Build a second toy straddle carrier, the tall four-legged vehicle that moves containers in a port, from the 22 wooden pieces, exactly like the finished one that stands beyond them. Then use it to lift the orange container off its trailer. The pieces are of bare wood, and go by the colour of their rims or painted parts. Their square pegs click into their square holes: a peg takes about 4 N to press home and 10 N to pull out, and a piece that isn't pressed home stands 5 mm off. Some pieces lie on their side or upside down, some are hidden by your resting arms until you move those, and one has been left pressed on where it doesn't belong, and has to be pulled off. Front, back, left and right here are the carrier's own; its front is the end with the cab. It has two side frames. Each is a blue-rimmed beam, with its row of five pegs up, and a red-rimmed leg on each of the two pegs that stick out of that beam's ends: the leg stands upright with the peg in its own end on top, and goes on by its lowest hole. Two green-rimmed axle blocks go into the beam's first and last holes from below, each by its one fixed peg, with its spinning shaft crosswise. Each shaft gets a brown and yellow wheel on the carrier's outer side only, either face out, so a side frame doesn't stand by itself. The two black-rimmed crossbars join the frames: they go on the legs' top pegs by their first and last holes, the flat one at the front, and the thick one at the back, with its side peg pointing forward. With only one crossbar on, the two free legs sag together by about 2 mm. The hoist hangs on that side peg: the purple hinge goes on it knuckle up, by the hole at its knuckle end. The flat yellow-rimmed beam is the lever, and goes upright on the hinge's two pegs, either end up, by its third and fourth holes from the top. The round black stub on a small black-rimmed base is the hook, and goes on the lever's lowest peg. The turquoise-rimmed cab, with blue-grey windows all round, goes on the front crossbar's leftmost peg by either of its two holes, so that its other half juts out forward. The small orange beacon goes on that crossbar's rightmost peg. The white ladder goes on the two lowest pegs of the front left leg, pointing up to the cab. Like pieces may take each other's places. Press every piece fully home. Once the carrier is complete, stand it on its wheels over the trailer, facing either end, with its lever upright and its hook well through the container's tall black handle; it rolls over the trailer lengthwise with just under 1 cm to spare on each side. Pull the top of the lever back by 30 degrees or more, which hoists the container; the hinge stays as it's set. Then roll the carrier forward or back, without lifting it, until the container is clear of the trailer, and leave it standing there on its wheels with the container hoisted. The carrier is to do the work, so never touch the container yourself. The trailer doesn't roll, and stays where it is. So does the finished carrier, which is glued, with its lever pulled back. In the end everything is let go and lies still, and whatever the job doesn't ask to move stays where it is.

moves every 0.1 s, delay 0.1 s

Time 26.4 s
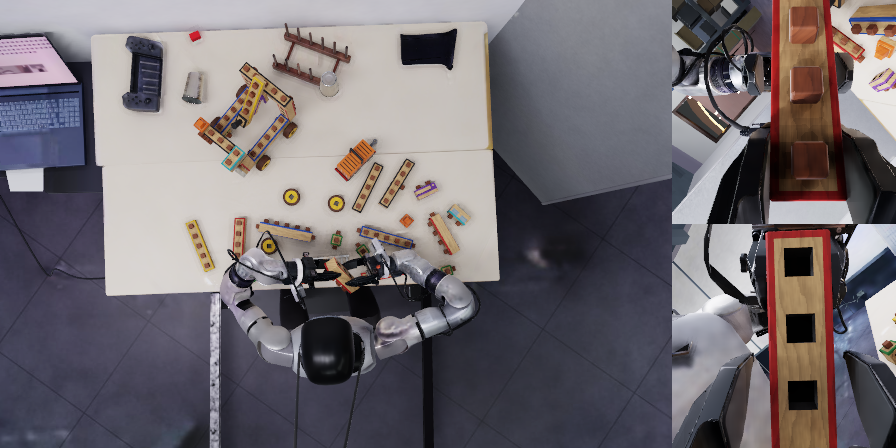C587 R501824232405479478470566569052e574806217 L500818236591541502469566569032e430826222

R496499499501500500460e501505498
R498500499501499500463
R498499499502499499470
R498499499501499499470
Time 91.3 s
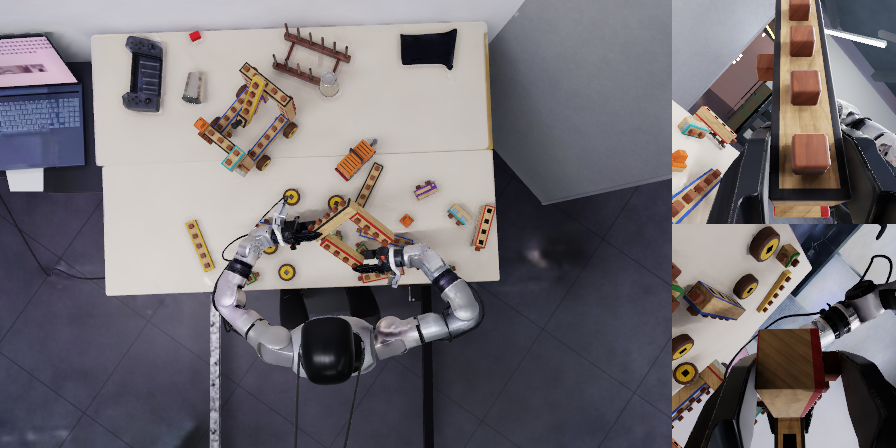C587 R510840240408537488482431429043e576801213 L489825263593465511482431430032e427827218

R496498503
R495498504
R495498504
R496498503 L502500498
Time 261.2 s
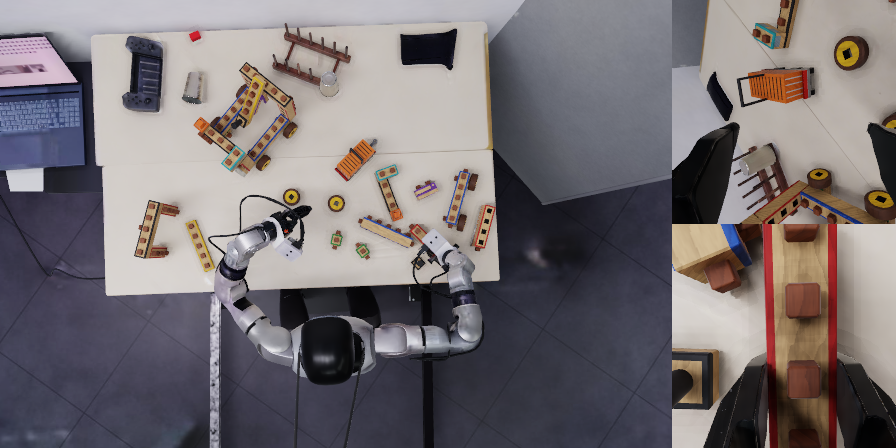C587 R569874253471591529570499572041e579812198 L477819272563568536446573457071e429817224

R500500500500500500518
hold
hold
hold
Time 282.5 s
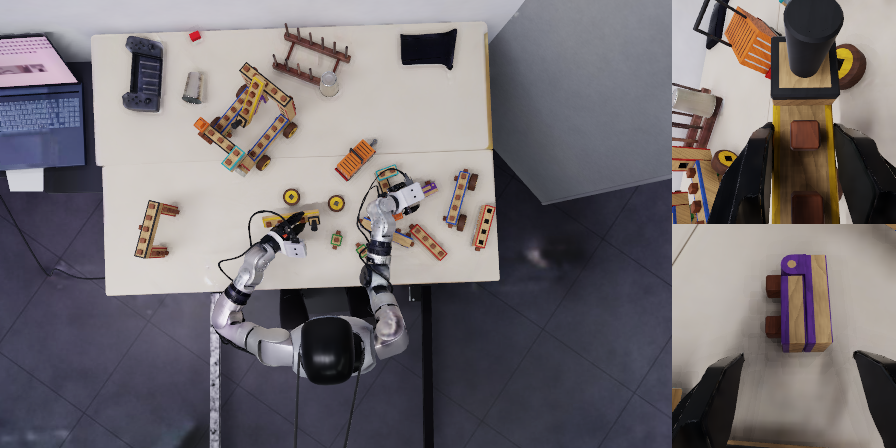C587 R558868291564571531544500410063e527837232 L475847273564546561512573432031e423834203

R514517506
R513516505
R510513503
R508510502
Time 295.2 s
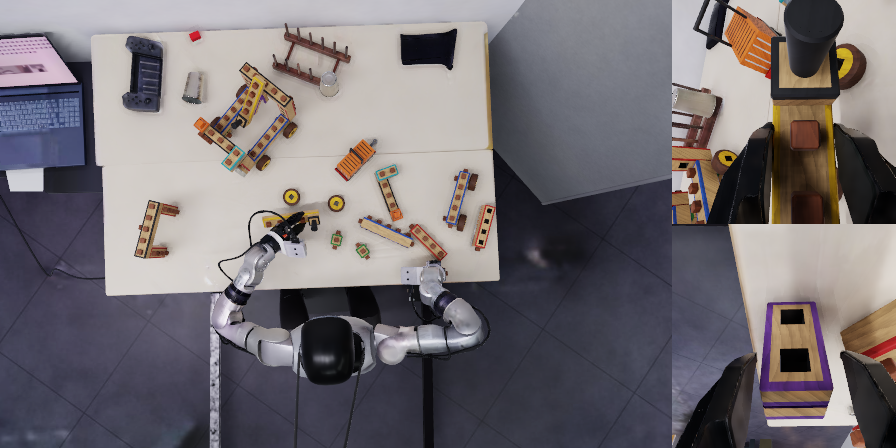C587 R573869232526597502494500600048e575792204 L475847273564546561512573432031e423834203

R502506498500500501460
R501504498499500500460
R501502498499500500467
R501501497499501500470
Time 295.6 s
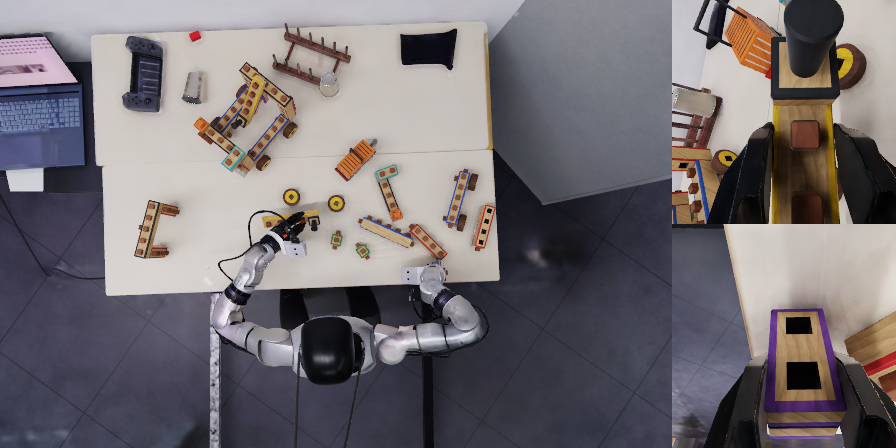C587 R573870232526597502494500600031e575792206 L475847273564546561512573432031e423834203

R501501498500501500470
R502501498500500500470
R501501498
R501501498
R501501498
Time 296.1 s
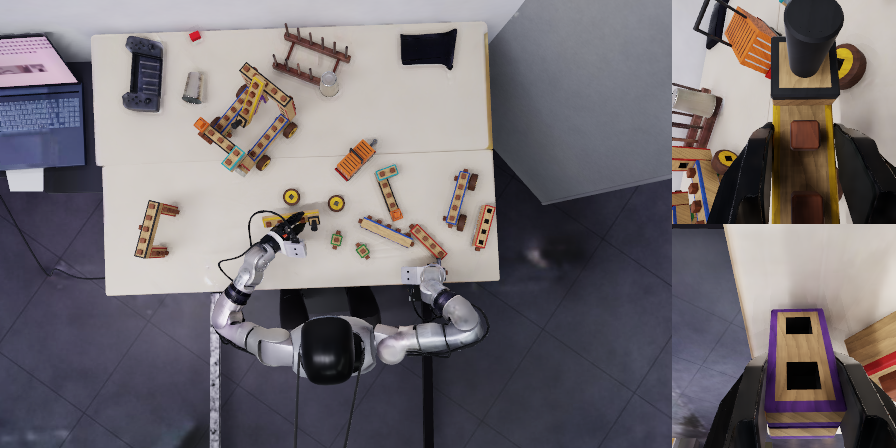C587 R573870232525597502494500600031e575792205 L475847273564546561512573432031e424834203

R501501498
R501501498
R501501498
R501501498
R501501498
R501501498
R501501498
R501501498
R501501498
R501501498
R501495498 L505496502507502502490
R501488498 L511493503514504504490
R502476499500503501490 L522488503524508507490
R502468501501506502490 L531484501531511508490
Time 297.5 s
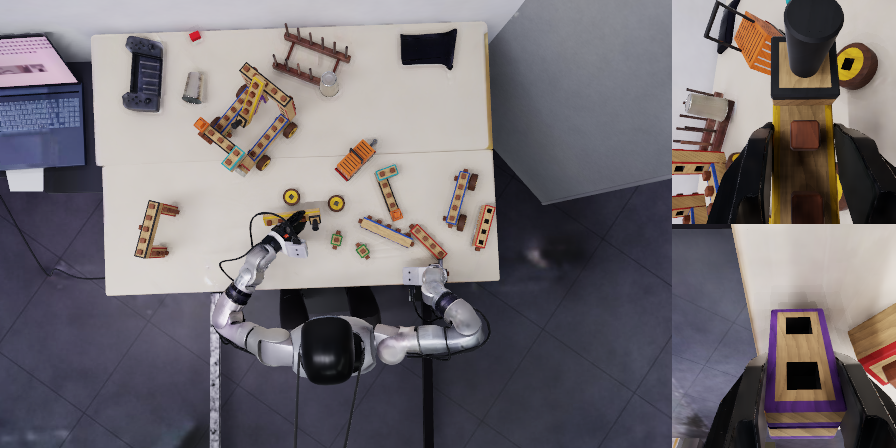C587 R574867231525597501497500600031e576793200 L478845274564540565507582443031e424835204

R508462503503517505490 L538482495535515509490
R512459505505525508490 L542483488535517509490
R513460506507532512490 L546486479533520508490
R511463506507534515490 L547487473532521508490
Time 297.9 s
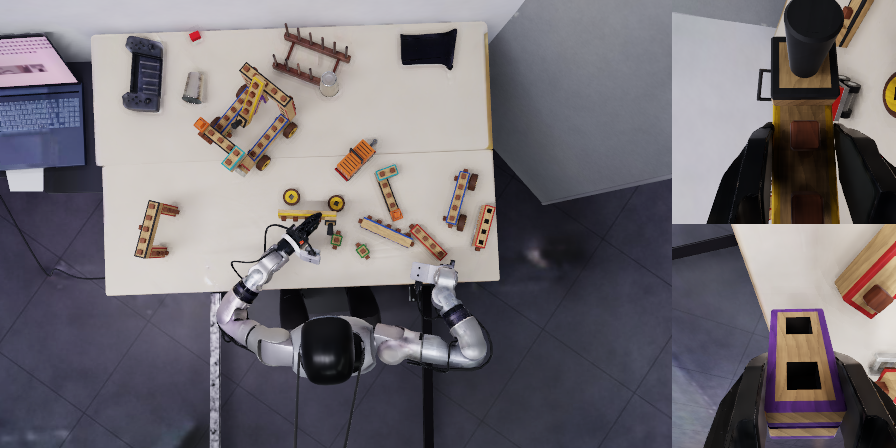C587 R578853232513599500530496595031e578796190 L493837270575517564489598487031e427837206

R503470507507533518490 L548492465531523507490
R498476508507532520490 L548495459530525507490
R489485510507531524490 L543500457526525507490
R484490512507530526490 L538502458523523506490
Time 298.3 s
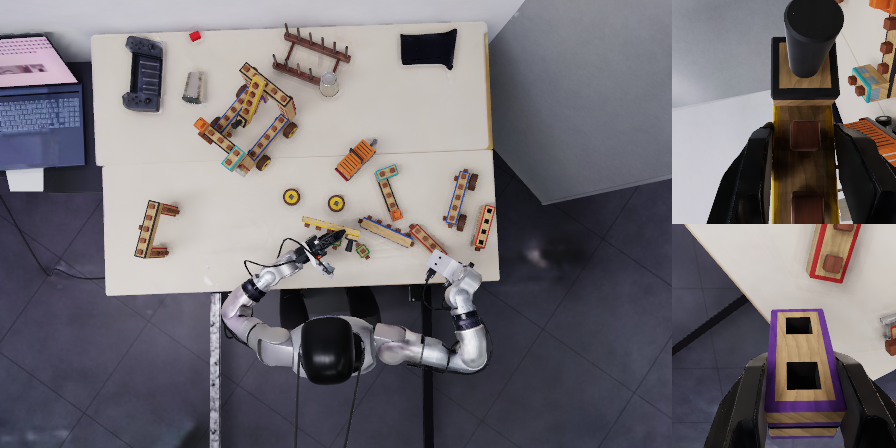C587 R577846235490599508565500576031e579798188 L508835258590505544482595526031e430839209

R476494515506528528490 L528504466516518504490
R471497517504526530490 L521504473511514503490
R463499521503523533490e501505510 L512502484506508501490
R458500523502521534490e501507511 L507500491502504500490
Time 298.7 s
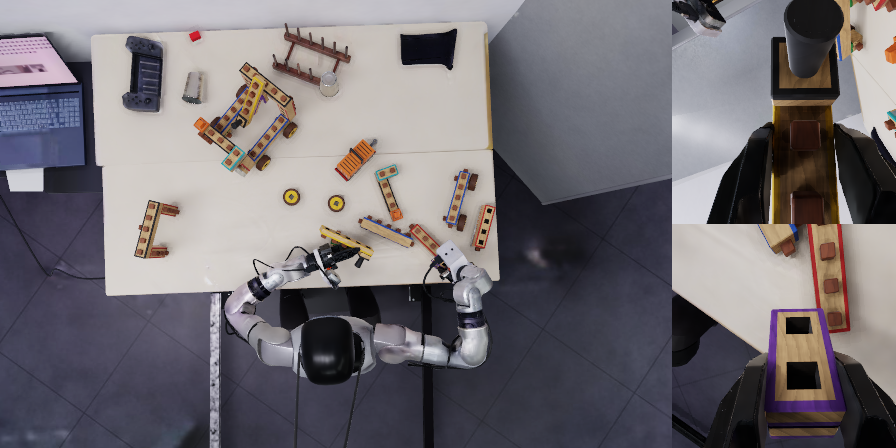C587 R567845242460589523581522554031e579802191 L514837250595504532483590540031e431839210

R452498526501518536490 L504499495
R447495529500515538490 L504499496
R444495528497511539490 L504499496
R442493530497508540490 L503499496
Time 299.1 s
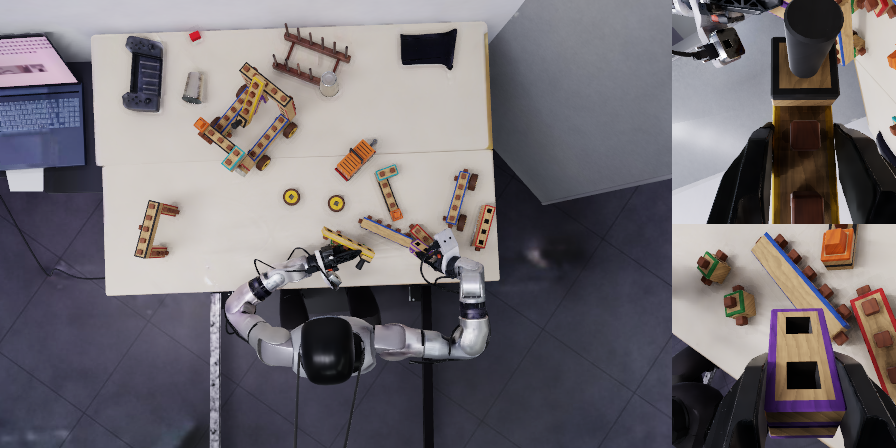C587 R549843254430563534571556543031e579808198 L514837250595504531483590541031e432839210

R443493529497504540490 L502499497
R446495526496500540490 L501499499
R453497521496495538490
R458497518497492537490e477543534
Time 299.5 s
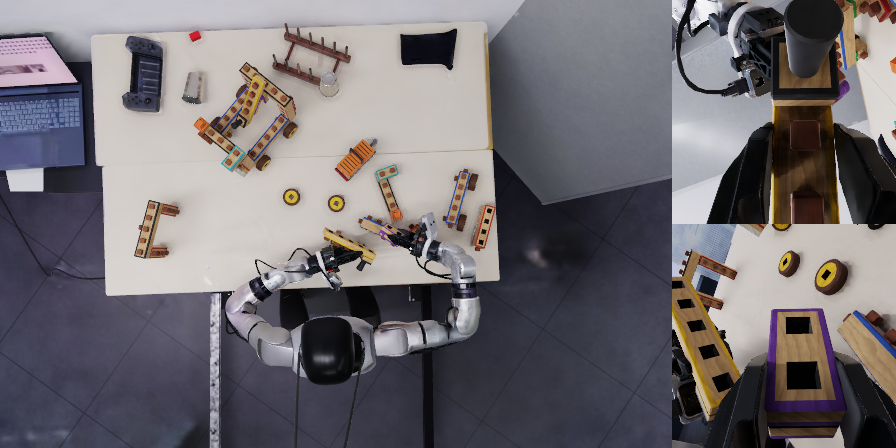C587 R531841263410527533540582540031e575818207 L515836249595503531484590540031e432840210

R462498517499489536490e470538536
R464497517500488535490
R473499511501491527490
R479500504501494520490
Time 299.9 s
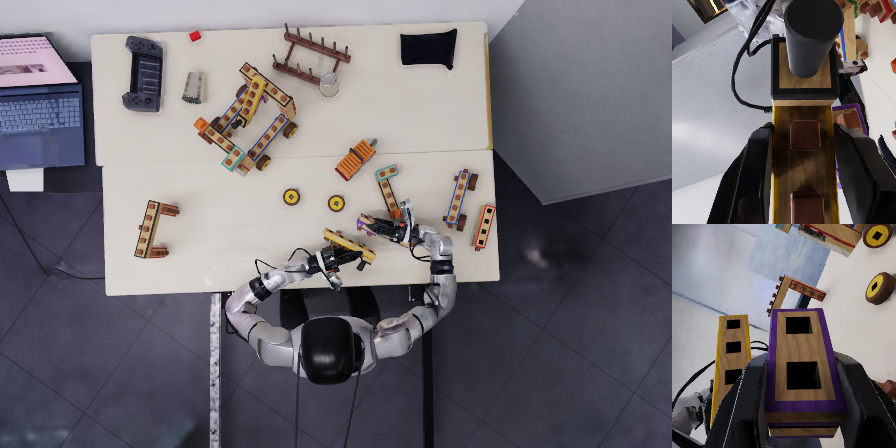C587 R516842269403486520495591540031e566831218 L515836249595503531484590540031e432840210

R488499498502497510490
R492496495503498505490
R497493496503499502490
R497491498503499502490
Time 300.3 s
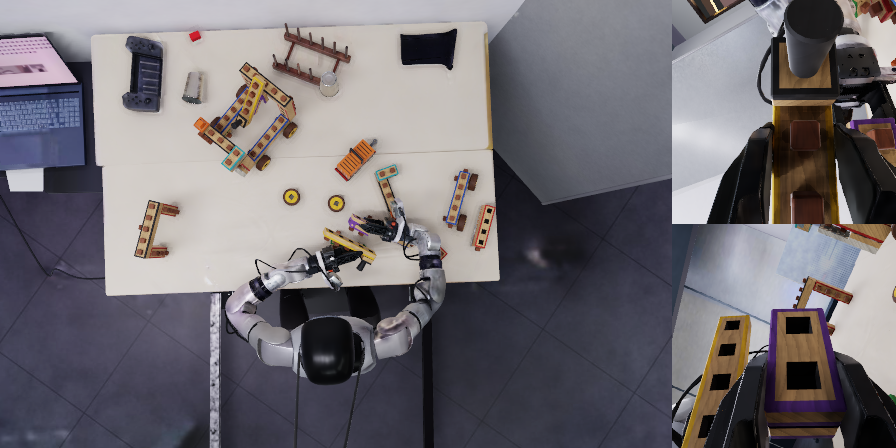C587 R513845267404480518488591539031e562834220 L515836249595503531484590540031e432840210

R498489501503499503490
R499489501503499503490
R499490501503499502490
R499490501503499502490
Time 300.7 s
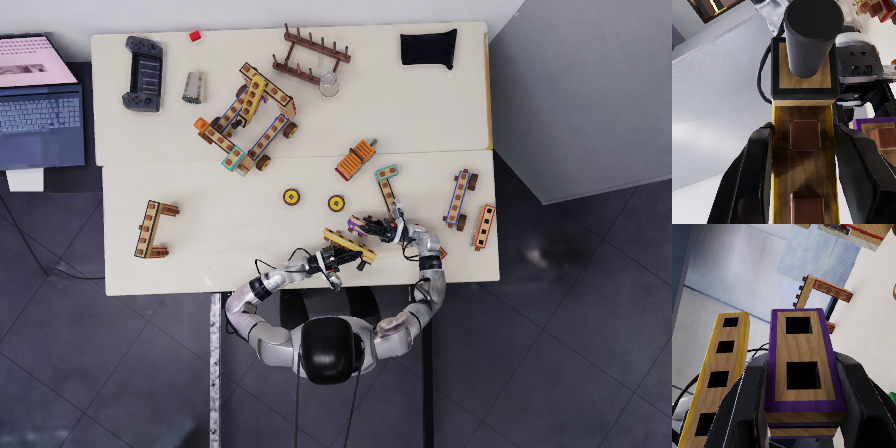C587 R513844267404479518488591539031e562835220 L515836249595503531484590540031e432840210

R499491501503499502490
R500493501
R500496500
R500498500
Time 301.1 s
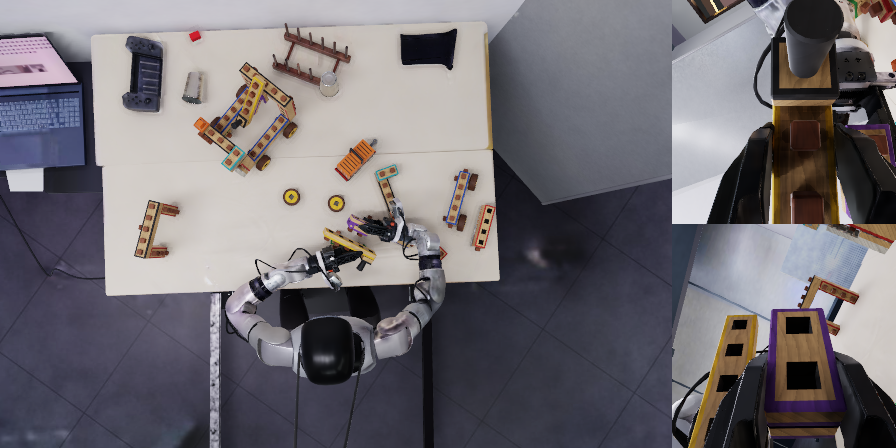C587 R512842267404477517486590541031e562834220 L515836249595503531484590540031e432840210

hold
hold
hold
R502496498
R503491495
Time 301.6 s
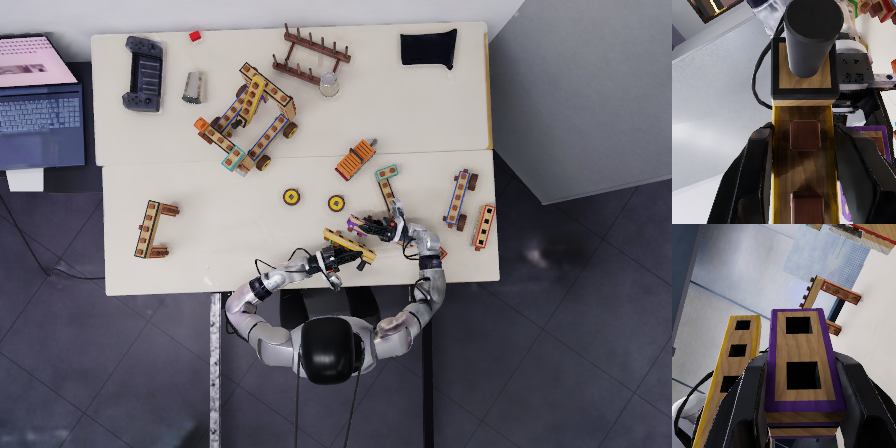C587 R513841267404477517486590542031e563834220 L515836249595503531484590540031e432840210

R504482490
R504476487500500502490
R502476486
R500480487
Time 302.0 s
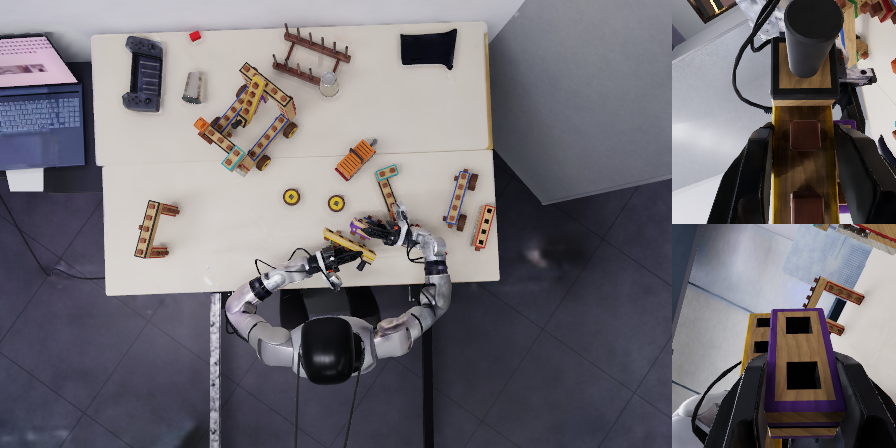C587 R515834263404477518486590542031e566833216 L515836249595503531484590540031e432840210

R499487490
R499492492
R499497495
R500499497e498505497
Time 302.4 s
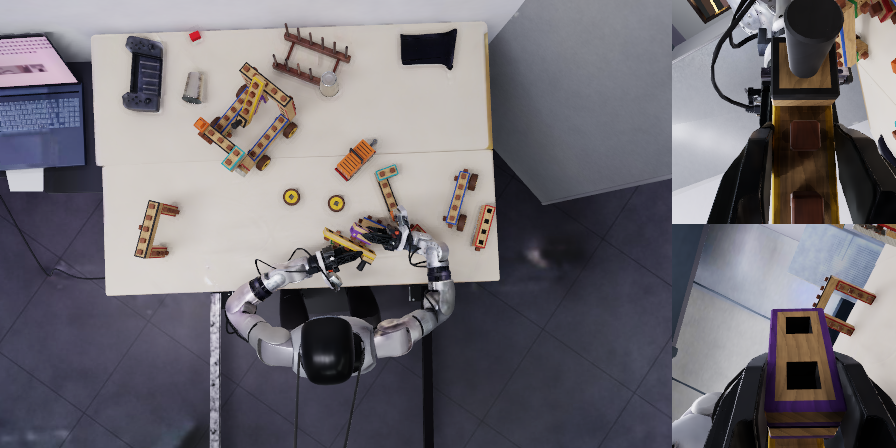C587 R514832260405476517485589542031e568833213 L515836249595503531484590540031e432840210

Re497505498
hold
R500503500
R499503499
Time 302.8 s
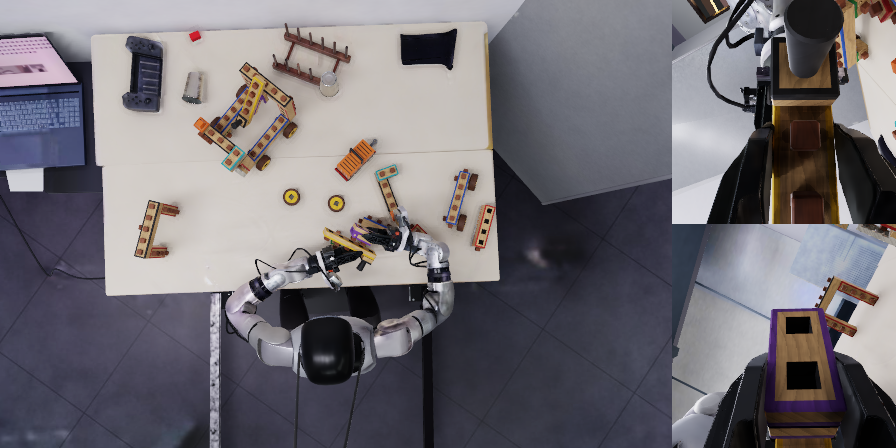C587 R514831261405475517485589543031e567834213 L515836249595503531484590540031e432840210

R499502499
hold
hold
hold
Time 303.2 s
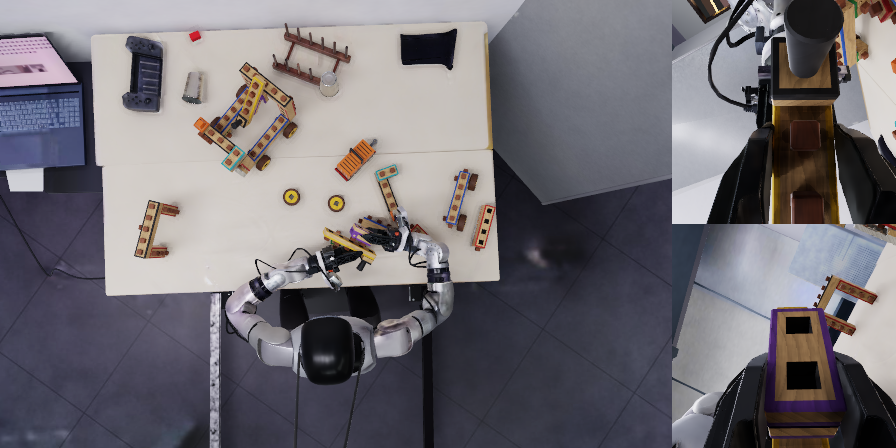C587 R514832260404476517485589542031e567834212 L515836249595503531484590540031e432840210

R500501500
R500501499
R500501498
R499501498
R499500498
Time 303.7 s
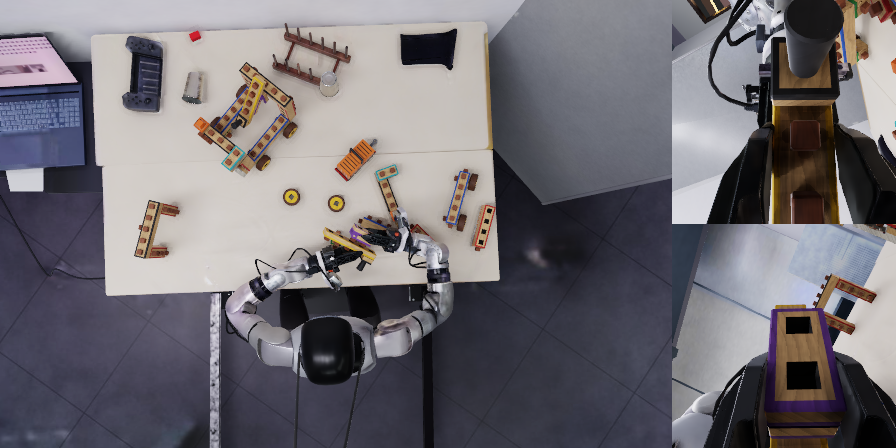C587 R514832260404476517485590542031e567834212 L515836249595503531484590540031e432840210

R499500499
R499500499
R498500498e496507498
R498500497e495507498
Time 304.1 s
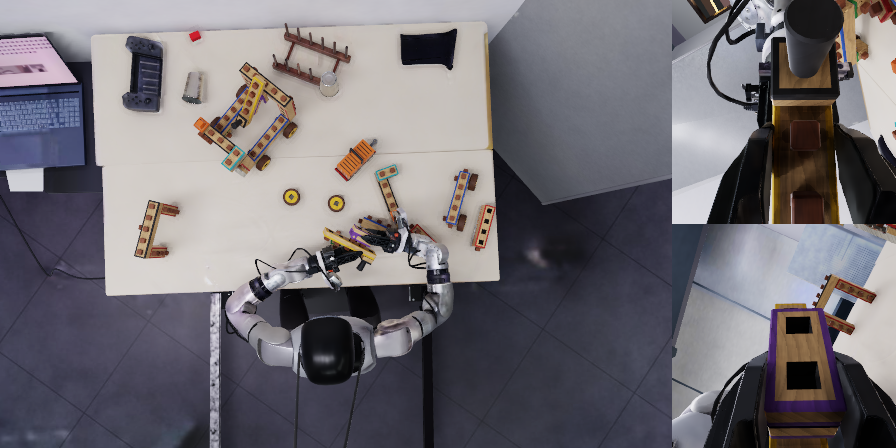C587 R514832259405475518485589542031e567835211 L515836249595503530484590540031e432840210

R499501497
R499502497
R498502497
R498502497
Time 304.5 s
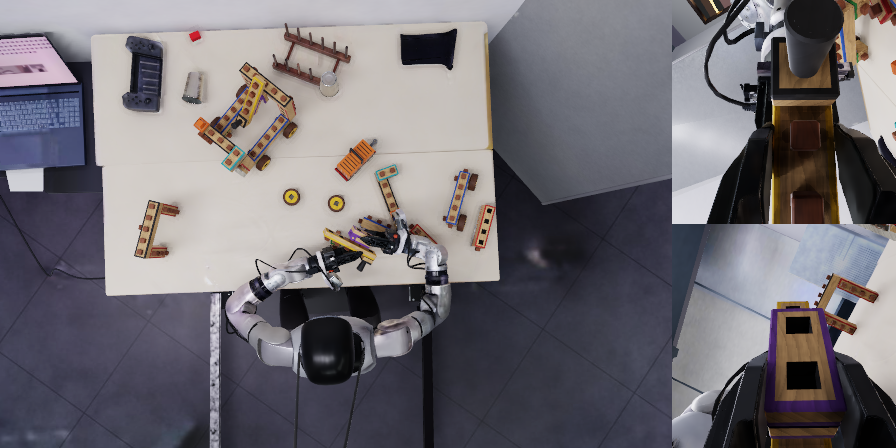C587 R513832258405476517485589543031e566837211 L515836249595503530484590540031e432840210

R499501499
hold
hold
R497504495498498500490 L500497504501499499490
R494506490497496499490 L499494508502497499490
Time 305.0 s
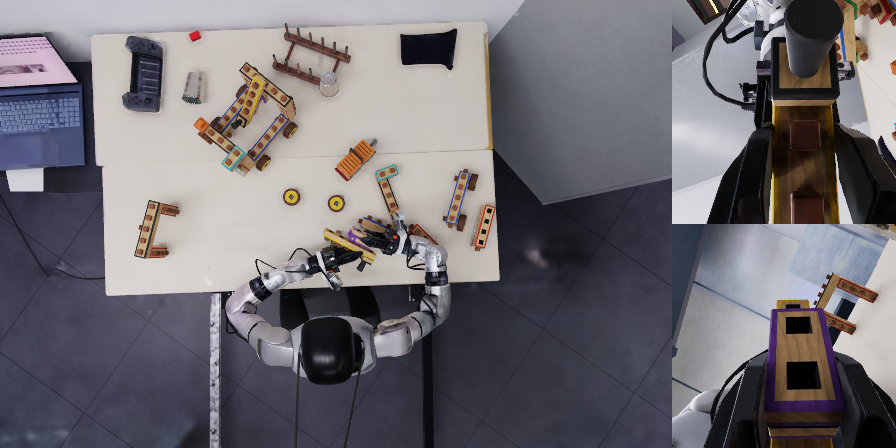C587 R513833258405475518485589543031e566837210 L515837249595504530484590540031e432840211

R492508488496495499490 L499492510503497498490
R491509486495494499490 L498490512503496498490
R492508487496495499490 L497491512503496498490
R493507488496495499490 L497491510503496498490
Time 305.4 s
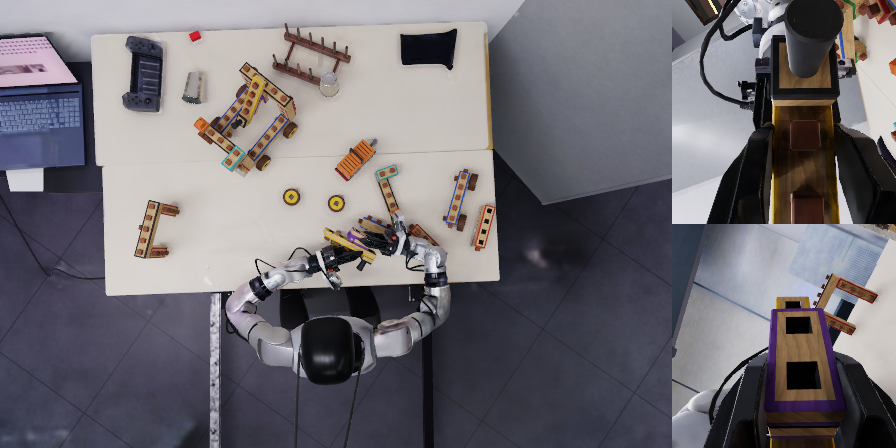C587 R512833257405475518485589543031e566837209 L515837249595504530484590540031e432840211

R494506490496495499490 L497492511503496498490
R494506491496495499490 L497491511503495498490
R497503495498497499490 L498495507502497499490
R499501499499499499490 L498498502501498500490
R502499502 L498500501500499500490
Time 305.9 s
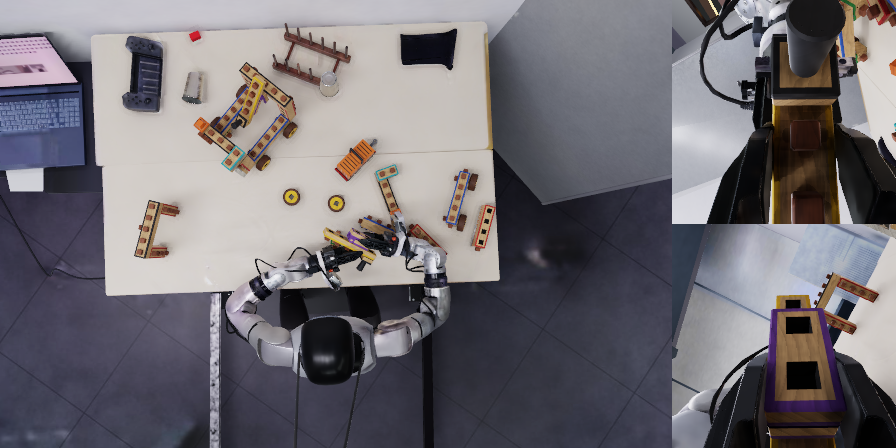C587 R512833257405475518485589543031e566837209 L515837249595504530484590540031e432840211

R504497506500500500490 L500500499
R504498505e497501505
R504500503
R504499503 L500500498
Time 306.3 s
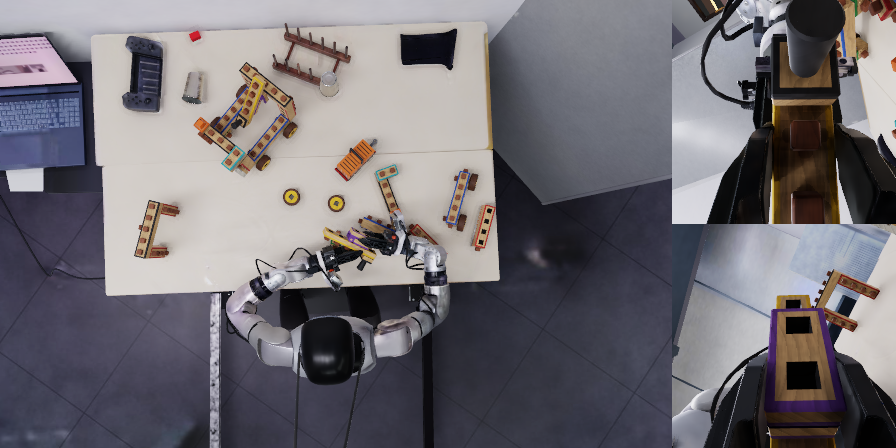C587 R512833258404476516484590542031e565837210 L515836250595503531484590540031e432840210

R503499503 L500500498
R503499503
R503500503
R503500503
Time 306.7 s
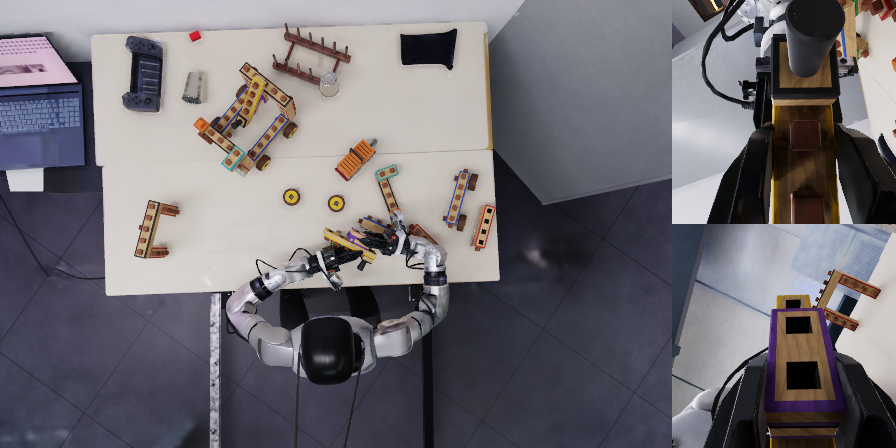C587 R512833257404475516484590542031e565838210 L515836249595503531484590540031e432840210

R503499503
R502499502
R502499502
R502499503
R503500503
R503500503
R502500503500501500521
R502500503500501500521
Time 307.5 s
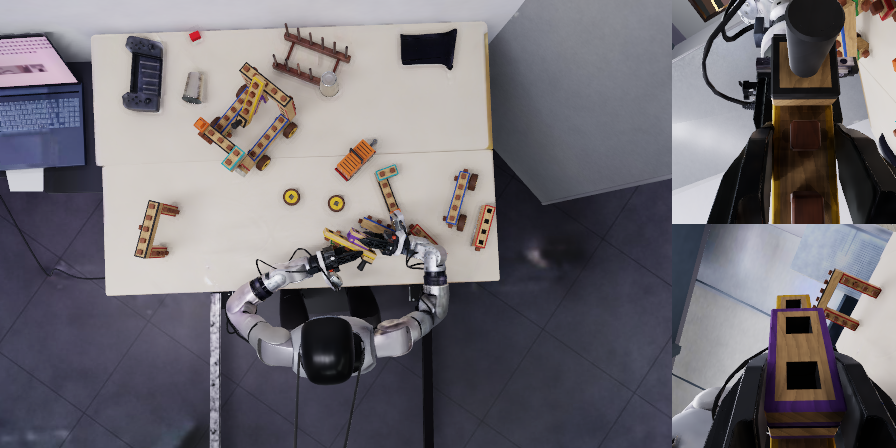C587 R513832258405475516484589542034e565838210 L515836249595503531484590541031e432840210

R502500502500501499517
R499500498
R498499498
R498499499
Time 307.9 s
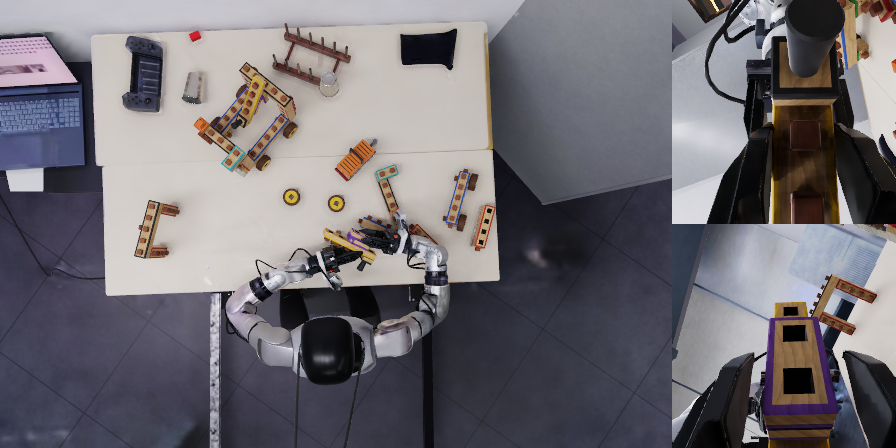C587 R513833259405476518485590542051e565837211 L515836249595503531484590541031e432840210

hold
R506501498
R513503497
R521507496 L491503501493498501490
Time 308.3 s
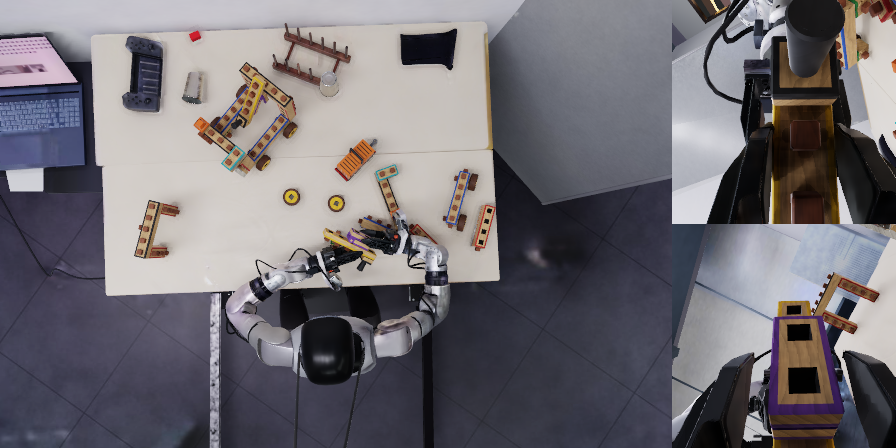C587 R515832258405475517484589542051e566837210 L515836249595503531484590541031e431839209

R524509496 L482506502485495501490
R521509497 L468510502475491501490
R516507498 L460512503468489500490
R509506499 L456511503465488500490
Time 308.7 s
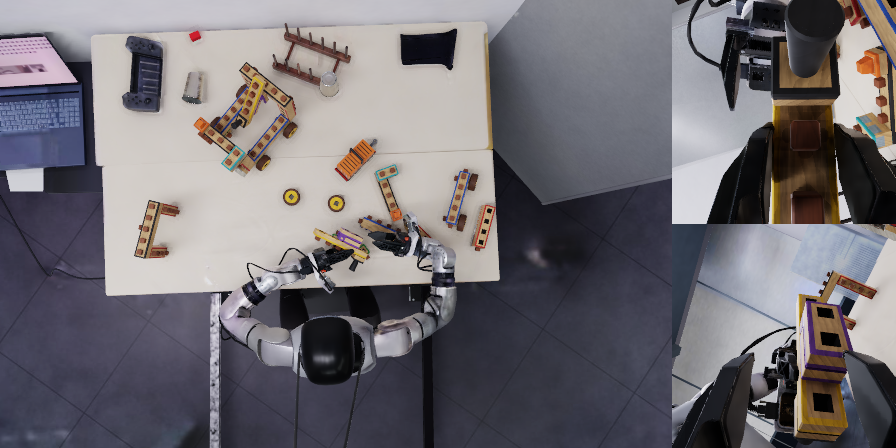C587 R523834257405475517484589542051e568834209 L502842250590517539478597508031e425835204

R504504499 L457509502464488499490
R502503500 L457510502463488499490
R501503500 L457511502463487499490
R501502500 L456512503463487499490
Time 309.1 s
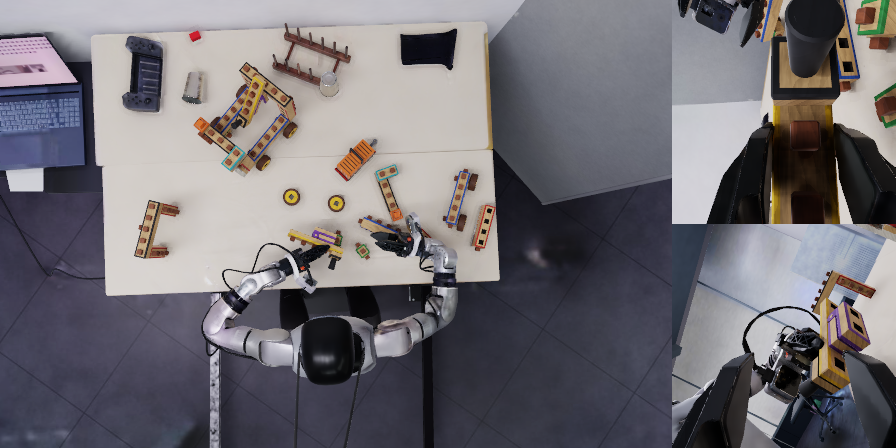C587 R523834257405475517484589542051e569834209 L486847251584537541478590463031e418826198

R501502500 L454514504463486500490
R501502500 L453513505463486499490
R501502500 L452513505463486499490
L451513505463485500490
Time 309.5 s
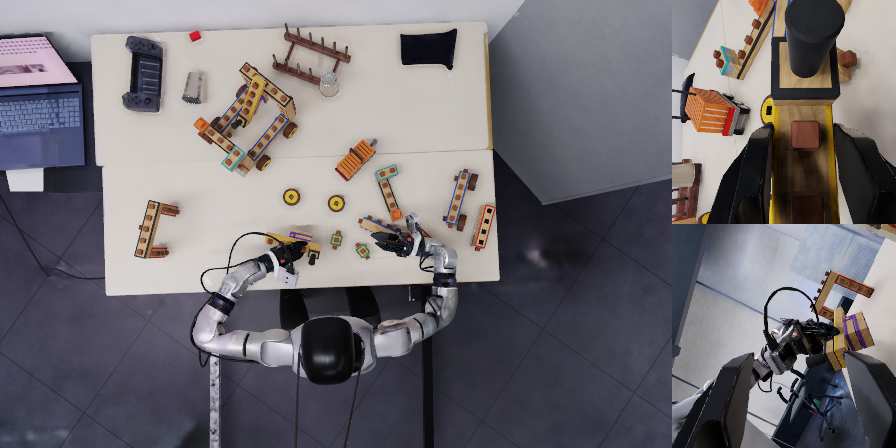C587 R523835257405476517485589542051e569834209 L472852252578553534485568428031e415819196

L451514504463485500490
L450515503462485501490
L448515504462484501490
L451516503464485501490
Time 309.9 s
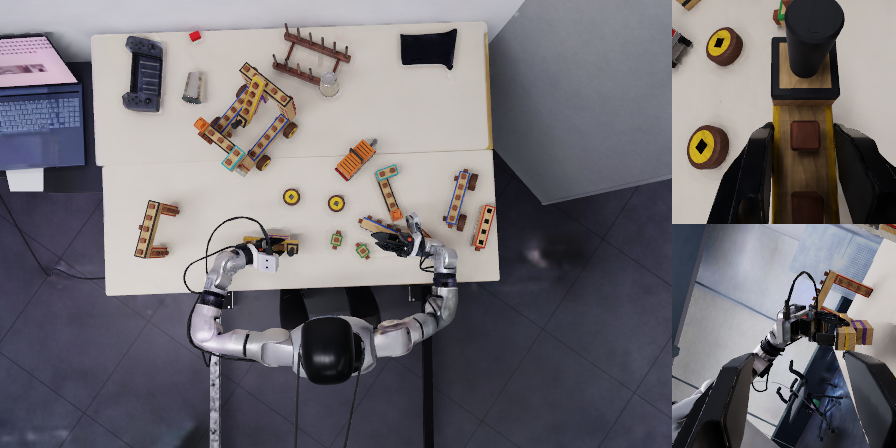C587 R523835257405476517485590542051e569834209 L454857253572567517499525403031e416818200

L453518501466485501490
L467521500477490501490
L479523500488493501490
L489519499495497502490
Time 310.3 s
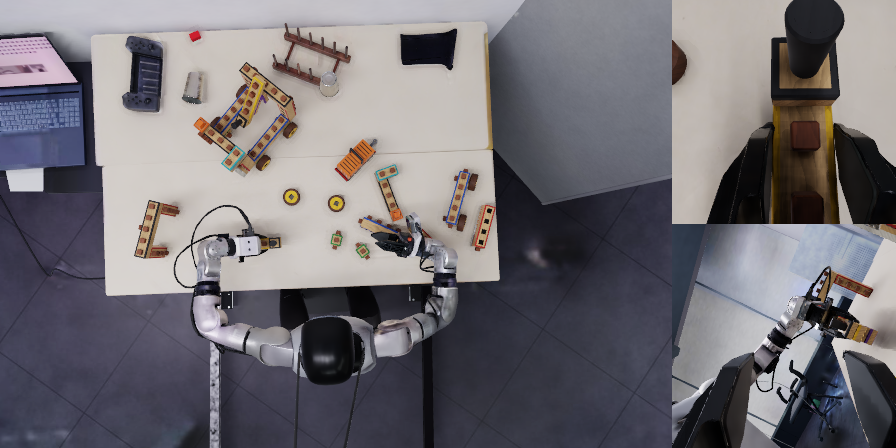C587 R523835257405476517485590542051e569834209 L446863254571570507509501400031e418820204

L492513500
L494508499
L494505500
L494503500
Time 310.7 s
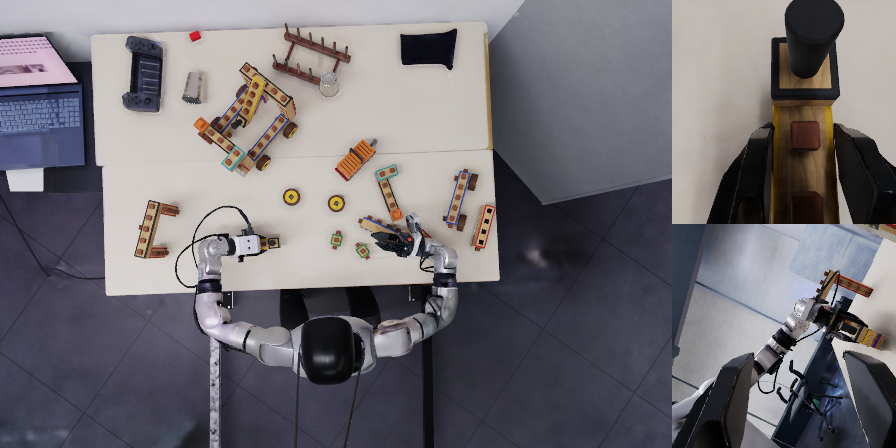C587 R523835257405476517485590542051e569834209 L445867254571571506509500400031e418822205

L495502500e499495501
L496501500e499494501
L496500500
L495500500
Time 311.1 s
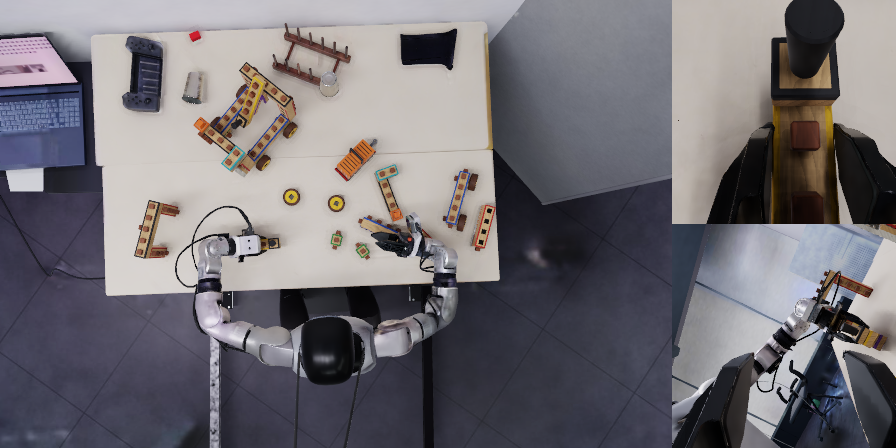C587 R523835257405476517485590542051e569834209 L445867254570571506509499400031e418821206

L495500500
L496500500
hold
hold
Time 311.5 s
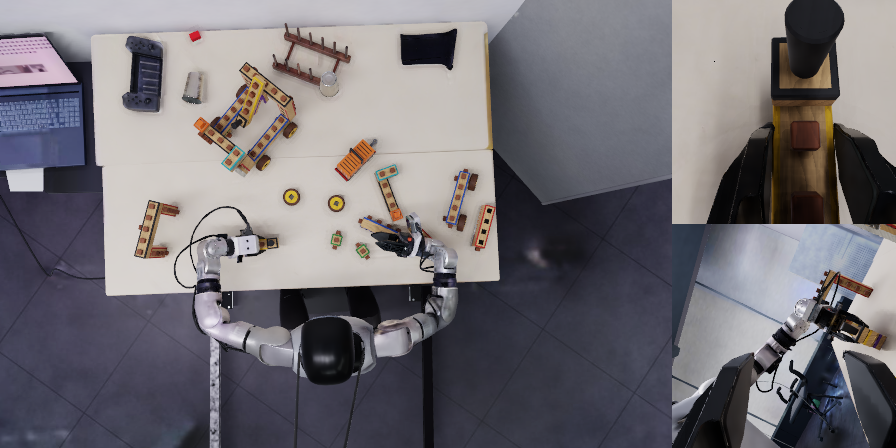C587 R523835257405476517485590542051e569834209 L444867253570571506510499400031e418821205

hold
hold
L500500500501500500521
L500500500501500500521
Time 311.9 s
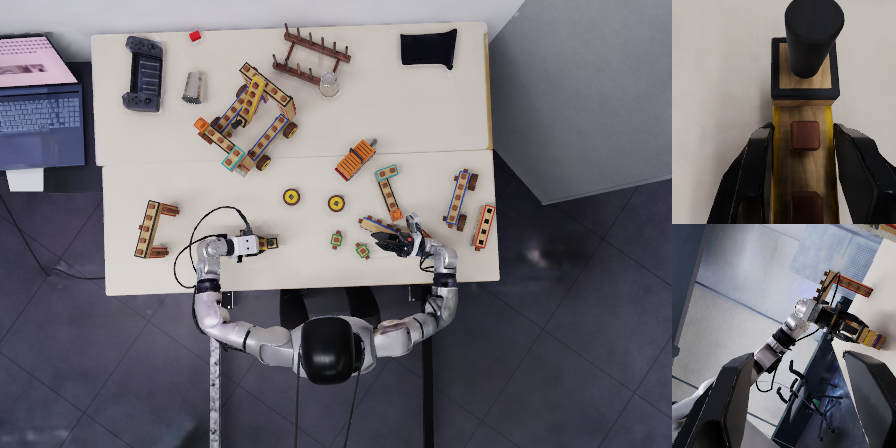C587 R523835257405476517485590542051e569834209 L444867253570571506510499400033e418821205

L501500500500500500517
hold
hold
hold
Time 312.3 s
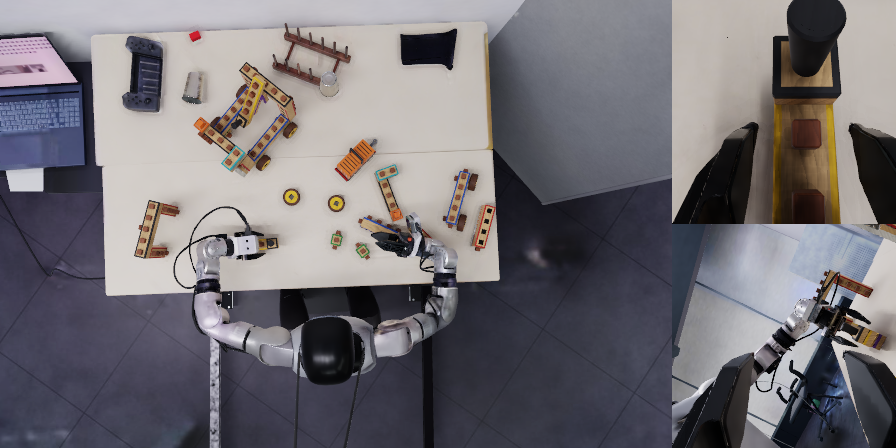C587 R523835257405476517485590542051e569834209 L444867254570571507510500401050e418821205

hold
L495495499
L489489499
L483482499502498499486
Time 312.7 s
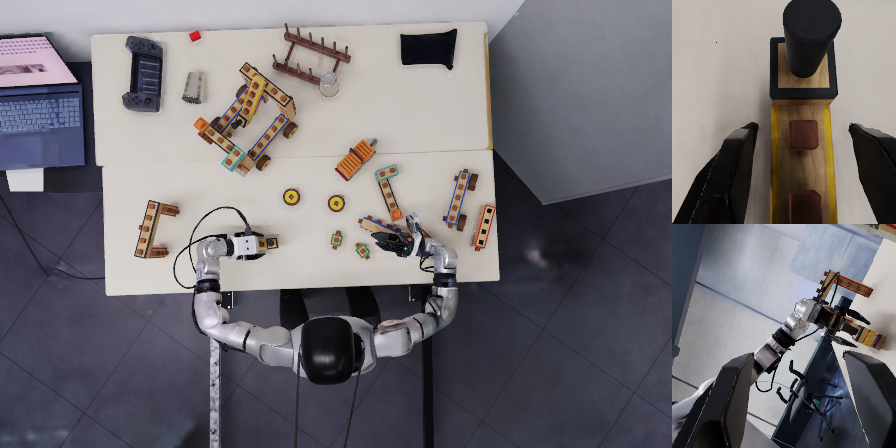C587 R523835257405476517485590542051e569834209 L443866253570571505509498400050e418820204

L479477500503496498486
L489481499507486494491
L500488498511477491500
L512491498515472488500
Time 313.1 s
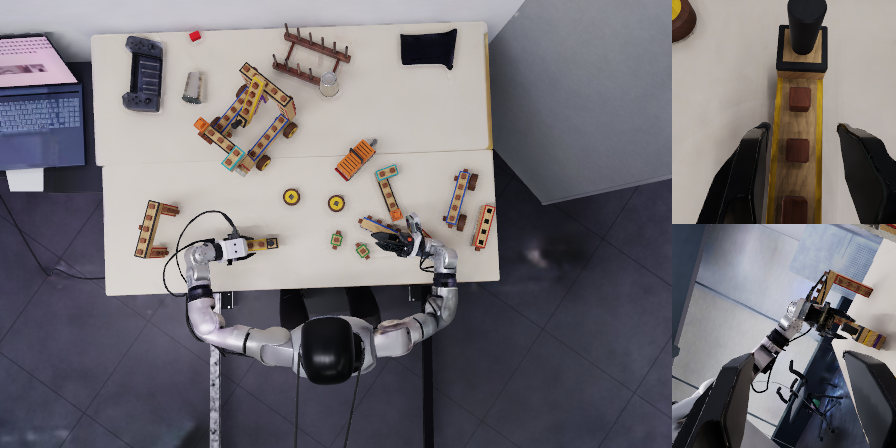C587 R523835257405476517485590542051e569834209 L437862250570567524530504405037e415814197

L520488504519470486500
L521487505520469485500
L520486505520468485500
L518487503520467485500
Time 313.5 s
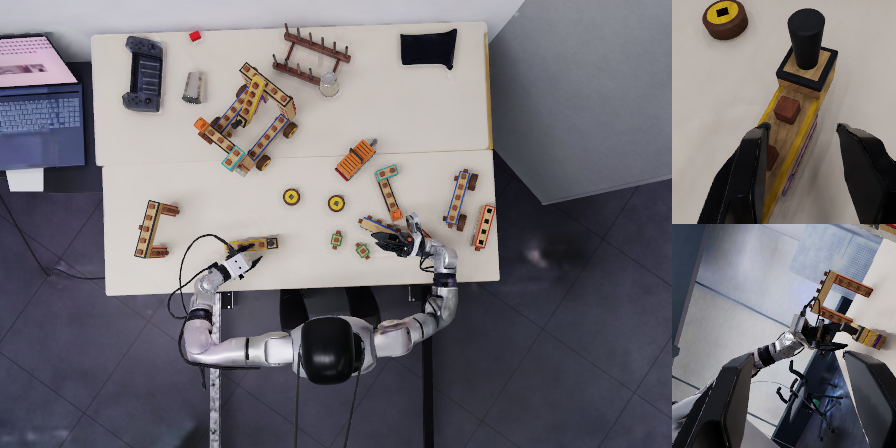C587 R523835257405476517485590542051e569834209 L442860250563551559561514422037e414808188

L515491498518467485500
L514493495517468486500
L514495493516468487500
L514496491515468487500
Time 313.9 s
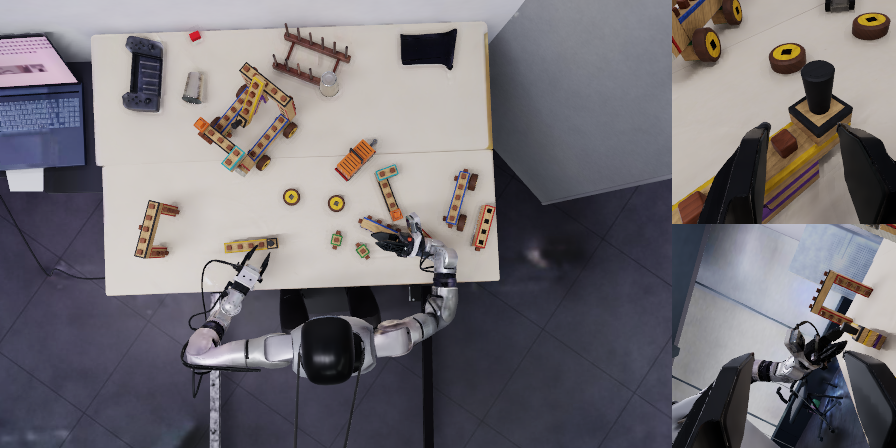C587 R523835257405476517485590542051e569834209 L445858250536526590590514459037e415813183

L514497490515469488500e512549482
L513497490513472490500e517549484
L513499489511476492500
L510500490508482494500
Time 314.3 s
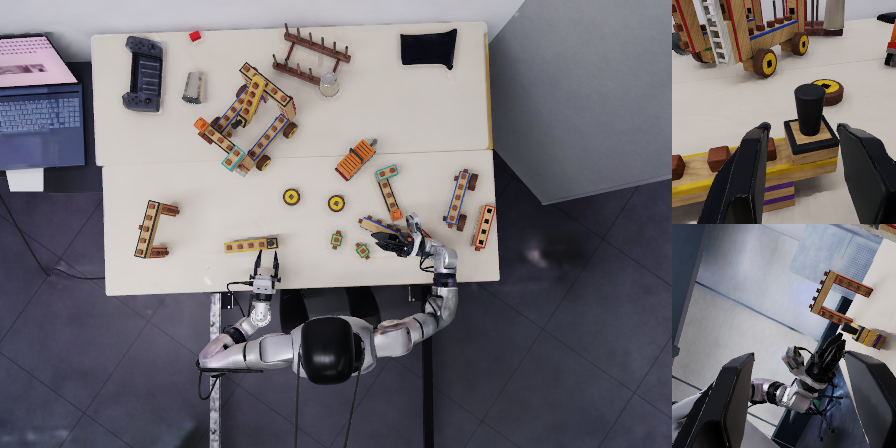C587 R523835257405476517485590542051e569834209 L449857248498505600600502502037e420830177

L509500491506488497500
L506501493503494499500
L505501494
L505502495
